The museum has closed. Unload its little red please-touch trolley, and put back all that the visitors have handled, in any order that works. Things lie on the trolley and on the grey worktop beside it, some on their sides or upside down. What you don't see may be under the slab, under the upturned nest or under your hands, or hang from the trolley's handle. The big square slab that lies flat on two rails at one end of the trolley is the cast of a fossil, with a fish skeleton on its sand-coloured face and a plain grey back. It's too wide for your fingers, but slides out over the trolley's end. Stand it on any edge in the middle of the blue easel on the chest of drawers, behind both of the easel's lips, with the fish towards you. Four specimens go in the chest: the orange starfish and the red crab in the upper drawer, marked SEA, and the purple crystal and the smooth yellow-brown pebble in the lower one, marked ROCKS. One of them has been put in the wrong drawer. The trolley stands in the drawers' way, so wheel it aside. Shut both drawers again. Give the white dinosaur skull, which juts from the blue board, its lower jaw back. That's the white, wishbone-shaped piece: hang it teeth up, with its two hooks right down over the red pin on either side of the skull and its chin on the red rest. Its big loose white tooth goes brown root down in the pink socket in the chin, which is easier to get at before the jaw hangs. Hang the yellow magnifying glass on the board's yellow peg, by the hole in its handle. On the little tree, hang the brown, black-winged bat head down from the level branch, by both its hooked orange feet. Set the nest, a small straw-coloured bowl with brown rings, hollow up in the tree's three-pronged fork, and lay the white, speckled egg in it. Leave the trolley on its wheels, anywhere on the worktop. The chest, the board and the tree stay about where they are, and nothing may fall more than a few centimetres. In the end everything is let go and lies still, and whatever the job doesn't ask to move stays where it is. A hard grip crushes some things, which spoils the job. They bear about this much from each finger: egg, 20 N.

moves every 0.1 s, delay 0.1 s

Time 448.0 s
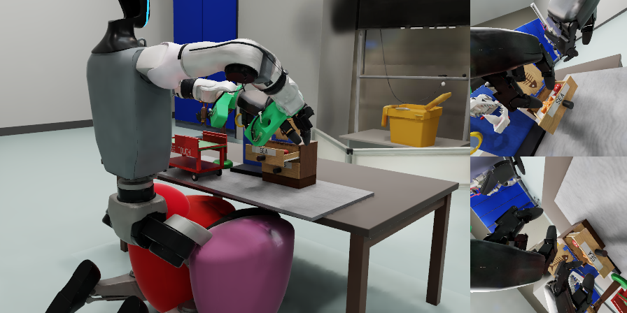C512 R539548514565574518459514590030e503498458 L514550545523592532422498563030e449514564

hold
hold
hold
hold
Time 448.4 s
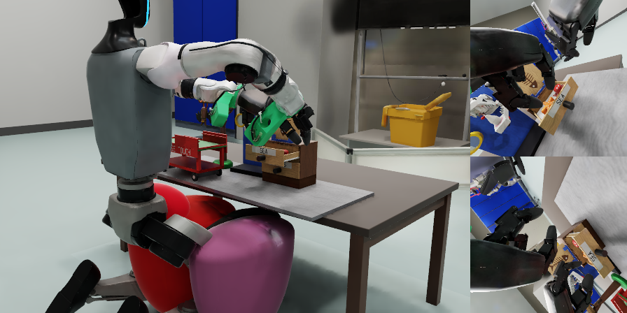C512 R539548514565574518459514590030e503499458 L514550545523592532422498562030e449514565

R491505507505500497493 L487498507499501500507
R482509513510499494493 L474496515499501500507
R478509518512498493495 L469495517498501499506
R477507521514497492486 L468495512498502499508
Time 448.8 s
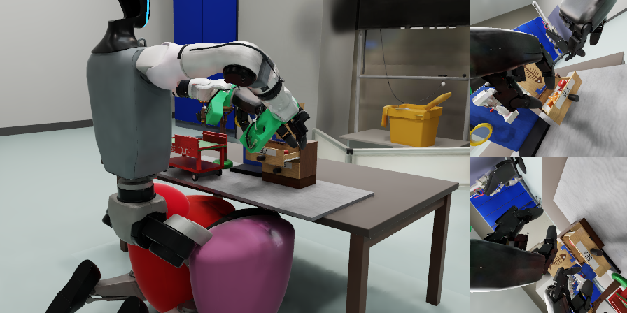C512 R536550515567571521460511591030e503500458 L509549550523592532421498561031e444514569

R476508522514497492487 L467494512497502499507
R477507520513497493490 L469494513498501500507
R477506520514497493489 L469494512497502500508
R476507519514498493491 L467495513497503500508
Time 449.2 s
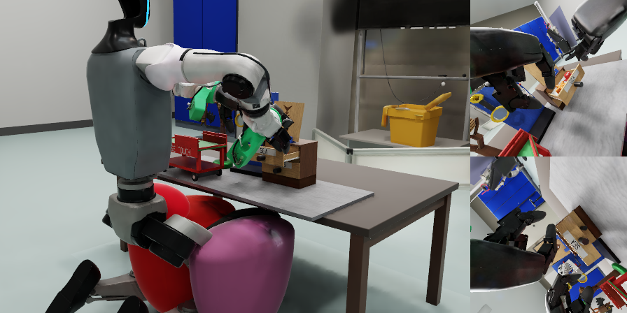C512 R528554522572562532459500591016e503507459 L497547556523593530421499562034e432513575

R476508519514498493494 L468496514497502500507
R487506517510498494494 L468495512497503500508
R498506515506499496500 L467495513497502500507
R503506512503499497500 L469496512497503500507
